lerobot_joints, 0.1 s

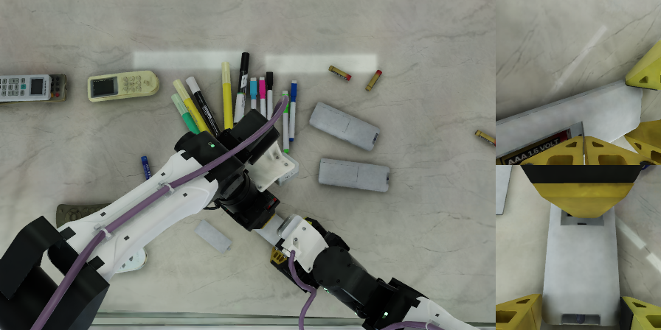R joints 55 83 13 29 3 3, 186 -59 14, 47 58 -67, 77 -64 0, 44. L joints -43 116 78 -48 26 -1, 227 -13 35, -27 -37 -89, -63 -64 45, 0. Camera 151 -1 847, 20 1 -98, 0 -100 -1
{"right_j1.pos": 55.1, "right_j2.pos": 83.4, "right_j3.pos": 12.7, "right_j4.pos": 29.1, "right_j5.pos": 2.8, "right_j6.pos": 3.5, "right_grip.pos": 48, "left_j1.pos": -43.5, "left_j2.pos": 116.0, "left_j3.pos": 78.4, "left_j4.pos": -47.7, "left_j5.pos": 26.3, "left_j6.pos": -0.8, "left_grip.pos": 0}

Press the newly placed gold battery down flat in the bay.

{"right_j1.pos": 55.1, "right_j2.pos": 83.4, "right_j3.pos": 12.7, "right_j4.pos": 29.1, "right_j5.pos": 2.8, "right_j6.pos": 3.5, "right_grip.pos": 36, "left_j1.pos": -40.1, "left_j2.pos": 117.3, "left_j3.pos": 75.2, "left_j4.pos": -47.5, "left_j5.pos": 17.0, "left_j6.pos": 0.3, "left_grip.pos": 0}
